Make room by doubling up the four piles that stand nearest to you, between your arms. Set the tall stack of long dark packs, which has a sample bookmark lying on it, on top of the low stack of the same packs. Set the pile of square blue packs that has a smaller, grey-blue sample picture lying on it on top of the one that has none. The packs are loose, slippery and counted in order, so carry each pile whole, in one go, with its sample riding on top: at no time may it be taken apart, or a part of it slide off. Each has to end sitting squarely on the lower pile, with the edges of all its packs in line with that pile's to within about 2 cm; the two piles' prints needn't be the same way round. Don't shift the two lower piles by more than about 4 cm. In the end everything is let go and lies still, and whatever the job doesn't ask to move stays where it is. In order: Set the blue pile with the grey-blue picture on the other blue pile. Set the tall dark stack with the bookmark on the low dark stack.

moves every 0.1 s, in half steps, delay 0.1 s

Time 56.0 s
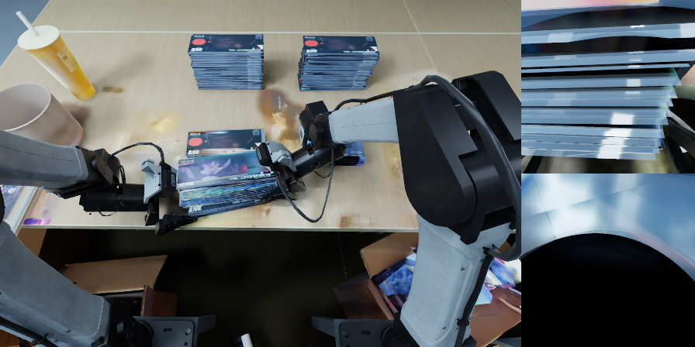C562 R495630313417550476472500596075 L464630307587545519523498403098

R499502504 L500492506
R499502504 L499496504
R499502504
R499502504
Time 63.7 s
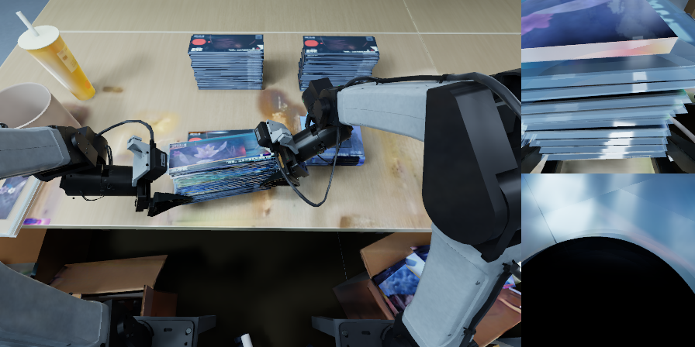C562 R494618319416551479475499597074 L464616312588543520522500402073

R486496571497512501490 L485502581497510501490
R486498571498512499490 L485504581497512503490
R490498553496510499490 L489504562495508503490
R488500551496510499490 L488504559495508503490
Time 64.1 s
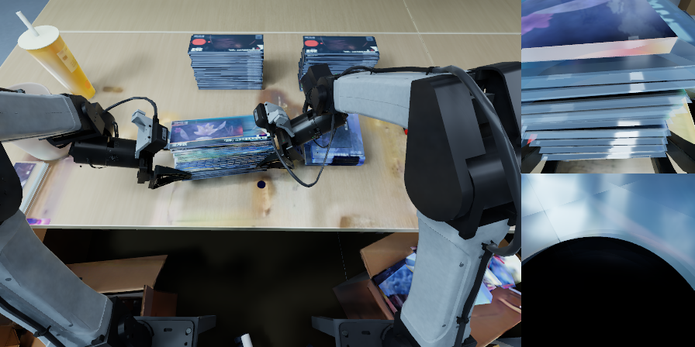C562 R493618331415550485481497598074 L462616327590542514515502401073

R488502546496510499490 L488506553493508502490
R490504541496508499490 L490508547492508504490
R491508537496508499490 L490510539492506504490
R491508529495506496490 L491510531492504504490
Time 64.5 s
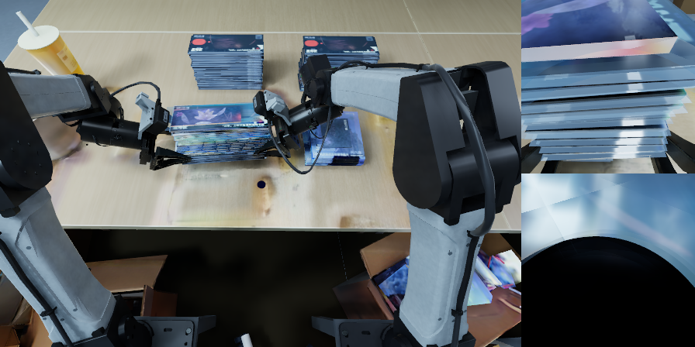C562 R492619338414550489486497599074 L462617335590541510510502401073

R489508528497506497490 L491512529494504505490
R492506519 L492510519494502505490
R493508515 L493510515494502505490
R494508513 L494512513494502505490
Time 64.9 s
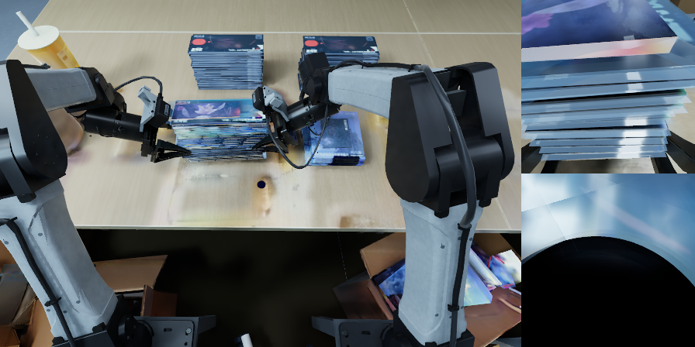C562 R492620341413549490488498599074 L461618339591541508509501400073

R493510517 L493512515494502505490
R495512511 L495516511494502505490
R496514507499502497490 L496516507496500505490
R495514503 L497516501496500505490
